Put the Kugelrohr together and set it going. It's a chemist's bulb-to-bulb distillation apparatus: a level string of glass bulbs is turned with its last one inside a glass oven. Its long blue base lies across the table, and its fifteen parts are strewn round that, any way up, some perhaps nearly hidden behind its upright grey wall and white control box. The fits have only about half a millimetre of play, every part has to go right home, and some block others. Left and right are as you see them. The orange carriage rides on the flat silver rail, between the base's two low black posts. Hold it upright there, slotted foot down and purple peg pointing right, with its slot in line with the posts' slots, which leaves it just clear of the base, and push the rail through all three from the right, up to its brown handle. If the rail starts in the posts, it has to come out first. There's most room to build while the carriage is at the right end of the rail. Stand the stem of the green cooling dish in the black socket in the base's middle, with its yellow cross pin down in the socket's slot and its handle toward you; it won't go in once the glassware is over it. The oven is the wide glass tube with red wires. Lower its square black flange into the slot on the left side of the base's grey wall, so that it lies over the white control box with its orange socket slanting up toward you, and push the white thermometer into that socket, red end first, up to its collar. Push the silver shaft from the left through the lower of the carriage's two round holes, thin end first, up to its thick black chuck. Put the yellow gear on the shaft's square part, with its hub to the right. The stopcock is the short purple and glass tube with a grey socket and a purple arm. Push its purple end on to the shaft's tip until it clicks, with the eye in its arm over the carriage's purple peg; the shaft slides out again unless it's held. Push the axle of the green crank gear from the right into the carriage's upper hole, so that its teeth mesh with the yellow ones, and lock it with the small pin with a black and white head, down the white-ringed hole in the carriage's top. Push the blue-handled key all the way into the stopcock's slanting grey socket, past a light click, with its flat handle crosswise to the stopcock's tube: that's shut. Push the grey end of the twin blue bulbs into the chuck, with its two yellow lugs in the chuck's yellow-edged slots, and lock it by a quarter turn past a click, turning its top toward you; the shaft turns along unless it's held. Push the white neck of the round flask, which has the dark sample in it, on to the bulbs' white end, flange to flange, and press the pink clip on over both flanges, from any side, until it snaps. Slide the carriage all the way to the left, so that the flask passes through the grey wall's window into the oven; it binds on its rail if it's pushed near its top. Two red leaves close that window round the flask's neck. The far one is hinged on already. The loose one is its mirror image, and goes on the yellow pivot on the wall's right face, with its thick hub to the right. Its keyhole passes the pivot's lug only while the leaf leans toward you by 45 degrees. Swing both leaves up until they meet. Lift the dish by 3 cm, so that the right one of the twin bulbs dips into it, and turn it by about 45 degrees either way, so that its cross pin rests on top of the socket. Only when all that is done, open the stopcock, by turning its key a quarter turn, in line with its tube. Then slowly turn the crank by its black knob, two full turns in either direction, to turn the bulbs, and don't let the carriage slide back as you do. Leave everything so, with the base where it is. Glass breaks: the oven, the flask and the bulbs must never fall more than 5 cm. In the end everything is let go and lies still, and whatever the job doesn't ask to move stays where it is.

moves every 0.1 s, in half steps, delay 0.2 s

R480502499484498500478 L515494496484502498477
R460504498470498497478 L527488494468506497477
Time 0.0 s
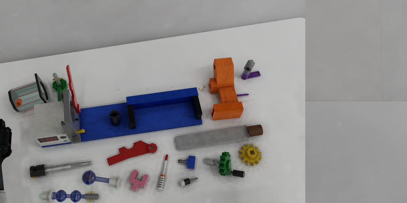C563 R589638334504463593600496494062e592619237 L412667321473497596596498527063e442621220

R453502493462496500486 L531480483459508494486e458466344
R457502493461496502500 L534476477455510493500e499472366
R458504495463496502500 L544474480457512491500e576496401
R456504495464498500500 L543480482461510490500
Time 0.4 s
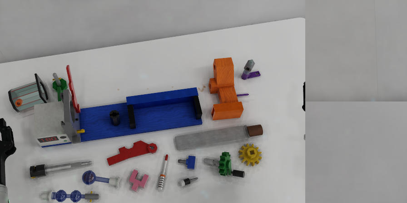C563 R581638334503483599600492496041e601615223 L416666321476517596597503524041e440619204

R454504495464498500500 L547492483461506488500
R450504494465498505500e465502454 L555492486459506488500e563516526
R450502494465498507500e465508476 L537490484456506497500
R450502496465498507500 L526480490461508504500
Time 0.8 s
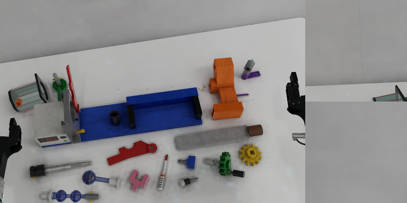C563 R572640333501511599599488500041e602612212 L425662319485544589599501517041e458621196

R450502496464498509500 L539480496464508496500
R450506494463498506500 L541480496464510496500e417500580
R452506495465494503500e510516605 L537478498464510498500e395488591
R454506495465494501500e502512616 L525474496463512504500
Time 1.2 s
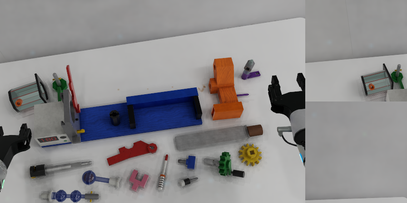C563 R564642332500537593599488504041e598615216 L432660316490568572599502512041e456623208

R461506492466492497500 L529472498465510501500
R457506491466492499500 L535474499464510496500e437450620
R459510490464492500500 L535476497464510496500e444438615
R457510489464490500500e478476616 L525474498465512501500
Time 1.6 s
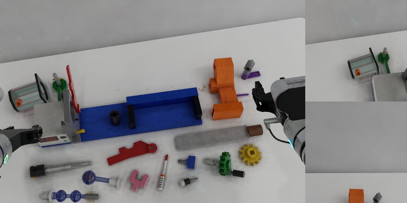C563 R556644330498560580599489511041e597617238 L439657313496586551600501506041e440618229

R459512488464490498500e482464613 L531476497464510498500
R467510493466488495500 L533476497464508498500
R467512491466490497500 L522482501480506499500
R467512489464490496500 L507490505e483476516
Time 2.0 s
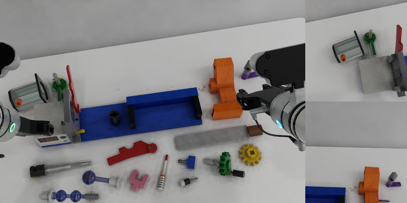C563 R549647328494579561598493520041e591613259 L445653311500597526600500500041e434607249

R479506493480494497500e492466551 Le476484500
R483504495484496498500e499464544 L494498501
R485508496478494497500 L496498499
R482506497478494497500
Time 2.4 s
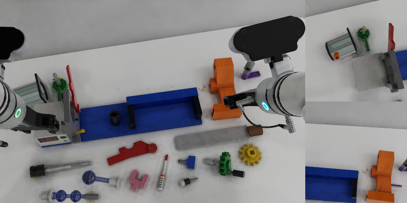C563 R543649326493590544597496526041e586607271 L448652312501598521600499498041e433602255

R490504496488496498500
R492502497490498498500 Le478486497
R491504495486498498500e498472526 Le474484496
R486504496486496498500e498468528 L494498501
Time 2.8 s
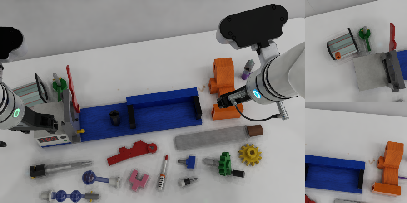C563 R540650325493594532596497529041e583601277 L448652312501598521600499498041e433601255

R488502500486496498500
R488504498486496500500
R492500499494498501500 Le482488497
Le482488497
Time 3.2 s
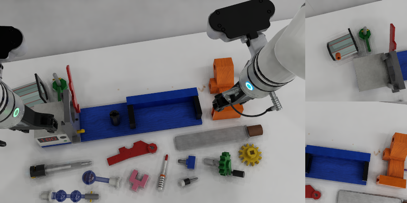C563 R538651324494597522595499532041e582597281 L447651312501598521600500498041e430600255

hold
hold
hold
hold
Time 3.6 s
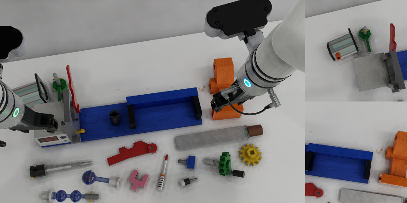C563 R538651324493598520595500532040e581596282 L447651312501598521600500498041e429599255

hold
hold
hold
hold
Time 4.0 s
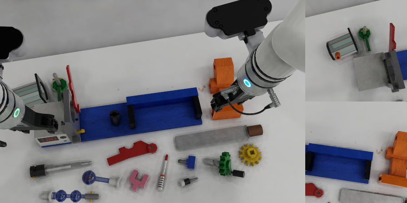C563 R538651324493598520595500532040e581596282 L447651312501598521600500498041e428598255

R509524520512506502516
R518546537523510506516
R518544527517510505510
R516542527519510505500
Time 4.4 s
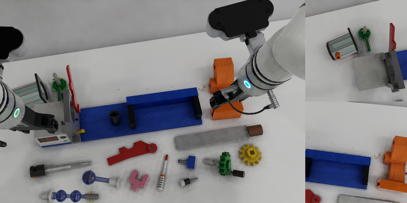C563 R539654327493596527595499530050e583598280 L447651312501598521600500498041e428598255

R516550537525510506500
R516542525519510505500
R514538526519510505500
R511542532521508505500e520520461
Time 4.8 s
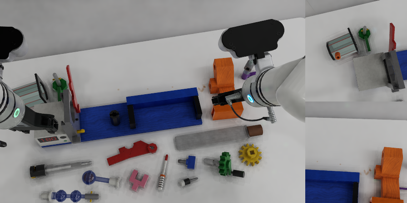C563 R543663334492591542597498522056e589606270 L447651312501598521600500498041e428598255

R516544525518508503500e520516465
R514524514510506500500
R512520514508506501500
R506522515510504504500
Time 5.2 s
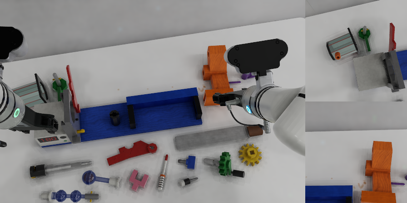C563 R545670339493584554599498516056e592611263 L447651312501598521600500498041e428598255

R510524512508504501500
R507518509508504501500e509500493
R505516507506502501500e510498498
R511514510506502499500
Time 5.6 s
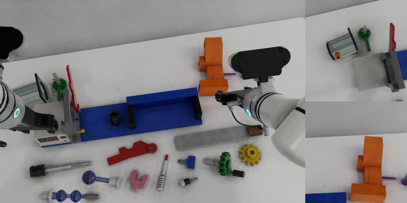C563 R546674342493580560599499513056e593612259 L447651312501598521600500498041e428598255

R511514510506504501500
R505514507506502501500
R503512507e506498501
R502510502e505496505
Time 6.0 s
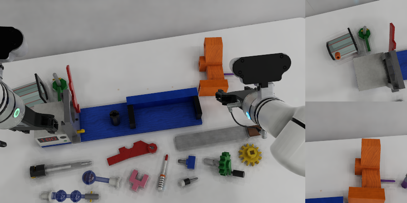C563 R548676344493577563599499511056e594613258 L447651312501598521600500498041e428598255

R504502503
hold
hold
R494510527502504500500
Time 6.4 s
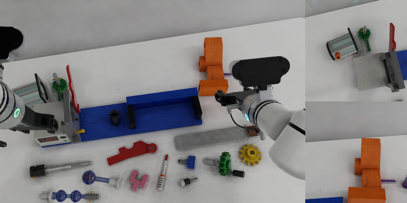C563 R548678345493577564599499511056e593612258 L447651312501598521600500498041e428598255

R483520554504508499500
R478518547502506500500
R475518543502506500500e463484543
R481520546502508500500e462478547
R481516544
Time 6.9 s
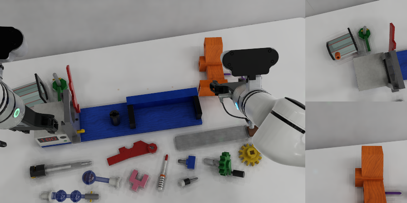C563 R546681354497575566600499505056e587612263 L447651312501598521600500498041e428598255

R486510526
R491514517
R494518515500502500500
R496518514
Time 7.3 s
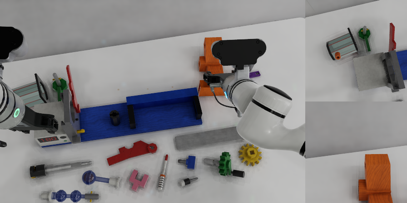C563 R543684361499575567600499503056e581608270 L447651312501598521600500498041e428598255

R494514511e489484520
R496512510e493484521
R502504512
R502506510
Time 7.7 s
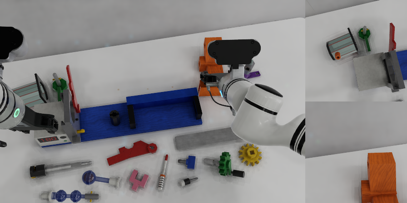C563 R542687363499575566600499502056e578607273 L447651312501598521600500498041e428598255

R499510508
R497514508
R495508503500500502460
R496504499500500500460
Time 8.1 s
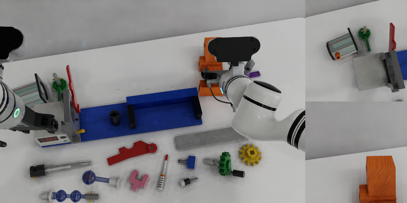C563 R543688366500574567600498502056e576605275 L447651312501598521600500498041e428598255

R498502498498500500460
R498502498498500500461
R500502498500500500461
R500502498500500500461
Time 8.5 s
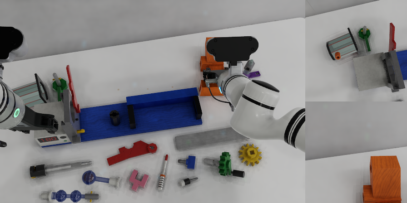C563 R542689367499575567600499503040e575605275 L447651312501598521600500498041e428598255

hold
hold
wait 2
R500476498 L529490496495492491515
R500450498 L557478495491486482515
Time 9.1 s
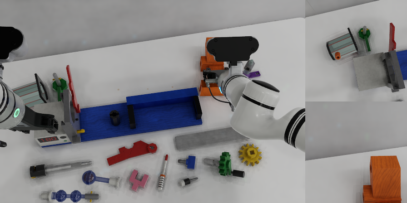C563 R542689367499575567600499502040e576605275 L447651312501598521600500498041e429598255

R503440505 L567474498491490482510
R507450493512492500490 L565476496491490482500e510474528
R508458477518484499490 L570474495489488482500e504470525
R511466471517484497490e565508470 L561472499490488484500
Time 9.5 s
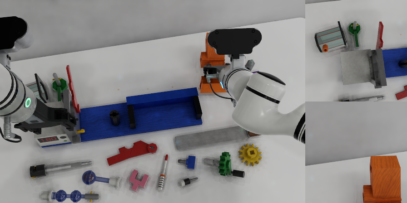C563 R541681365498574567600499504040e581604275 L457648311510598515599489508055e432596259

R510468473519484497490e560506469 L565472500491488482500
R508472473521482497490 L570474495489488480500
R509478471518482499490 L568476494491490482500e505476517
R507478471518482499490 L568476494491490482500e501474516
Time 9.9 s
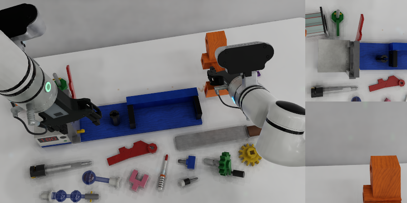C563 R542675359491567574599496515040e592607269 L468643310520598510596479518055e434592264

R507476469518482499490 L565470500491488482500
R505478468518482499490 L563472500491488482500
R505478470519482497490 L569474497489488482500
R505478466519480497490 L572474495489488482500e508486511
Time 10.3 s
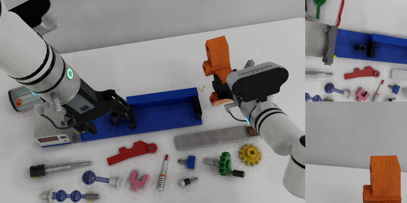C563 R543671351481556581596492528040e602609257 L484638309533594504589467531055e437588267

R503478468518482499490 L570474495491490482500e503484509
R505478466519482497490 L561474497491488482500
R504478464519480497490 L565474496489486482500
R503480466517482497490 L568474494491488480500
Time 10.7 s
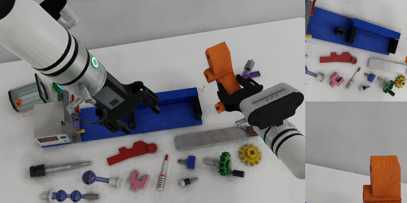C563 R544667345471545584591486539040e608610245 L497633308545589501581459543055e440587270

R505482466517482497490 L570474495491490480500
R501482466516482499490 L570474495489488480500e515502504
R500496472511488496490 L545482495494494489500e506498503
R500492476513486492490e546468529 L537486496495494491500
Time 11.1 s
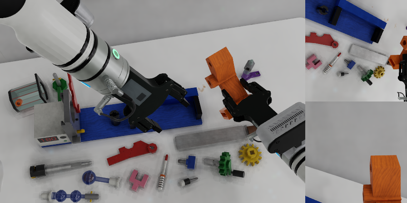C563 R544662338460534585586481548040e609611231 L511628307556583499570453554055e444588270

R508480475519482493490 L553480496492490487500
R512474474523480494490 L570472495489488480500
R510476473521482493490 L568472494489488480500
R508472465523478494490 L539486496496494489500
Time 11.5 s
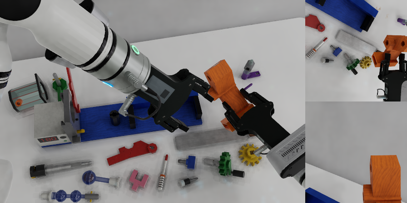C563 R544660331451528583580475555040e616606233 L520624307564577499561451562055e446589271

R507468457527474494490 L515494496
R506480475519484495490 L504498499
R505480479517486497490
R501476470518482499490
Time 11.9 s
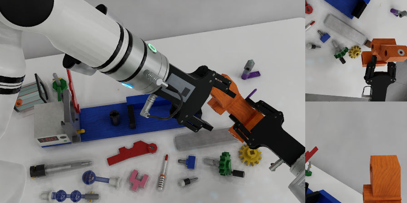C563 R545656323440517578570464562040e621600239 L527621306569573499555449566055e449590271

R503480470519482497490
R502486486510490500490
R502486488508492499490
R502486484510492500490
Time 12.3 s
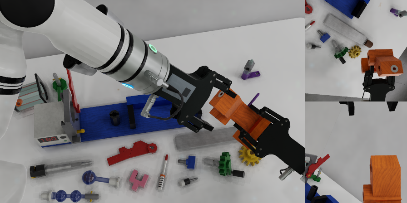C563 R545653318432510573563456565040e622599240 L527621306569573499555449566055e449590270

R502488484510492500490
R500488486508492499490
R498486488508492501490
R500488488508492499490
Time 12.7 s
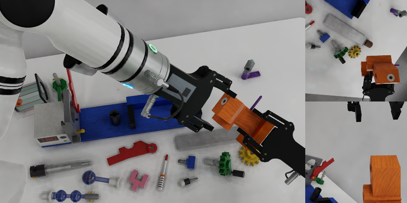C563 R546652315429507570559452565040e622598241 L527621306569573499555449566055e449590270

R502490488506492499490
R500490490504494501490
R502494498
R500494500
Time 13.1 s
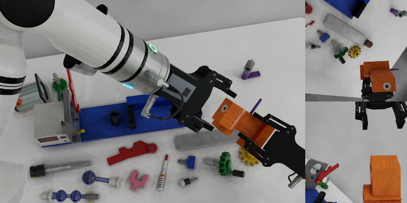C563 R546650312425504566555449566040e622598242 L527621306569573499555449566055e449590270

R500496500
R498496500
R498494500
R500496500
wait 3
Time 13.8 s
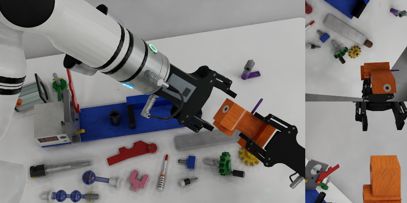C563 R546650312425504566555449566040e622598242 L527621306569573499555449566055e449591270

hold
L506526513
L510548524496500499500
L508540515
L510532512
L514534512
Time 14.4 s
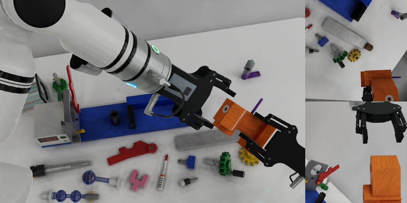C563 R546650312425504566555449566040e622598242 L528627309569572499554449567055e451592270

L513536510
L515526504
L516520499498502502500e504496503
L515516496e501494504
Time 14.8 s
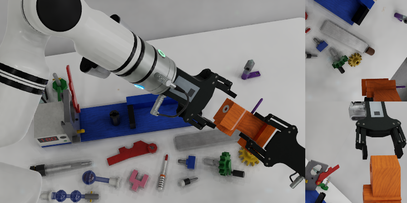C563 R546649312425504566555449566040e622598242 L531633312569572498554449567055e453592270

L510510502
L506508501
L509510497
L510512498
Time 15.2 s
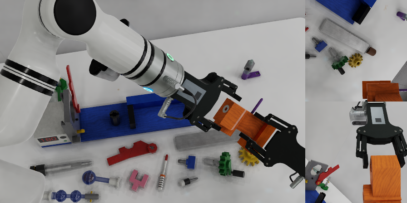C563 R546649312425504566555449566040e622598242 L534636312569572497555450567055e454592270

L510514498
L506508499500500500460
L500504498500500500460
L498502500500500500460
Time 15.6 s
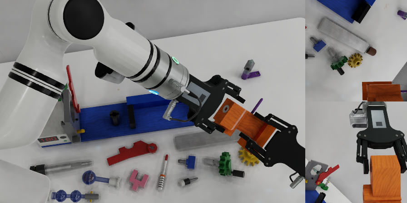C563 R546649312425504566555449566040e622598242 L535638312569572497555450567049e455593270

L500502500500500500460
L500502500500500500460
hold
hold
